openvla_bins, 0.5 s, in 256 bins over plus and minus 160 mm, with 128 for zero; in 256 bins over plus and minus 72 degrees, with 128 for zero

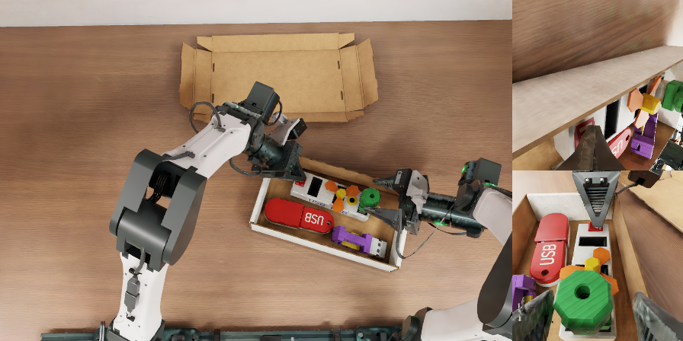R 238 52 835, -84 -17 51, 37 -87 33, 58. L 94 12 890, 68 45 58, 66 -2 -75, 0. Camera 886, -1 -35 -94

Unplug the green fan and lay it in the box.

128 128 128 128 128 128 158 128 128 128 128 128 128 2
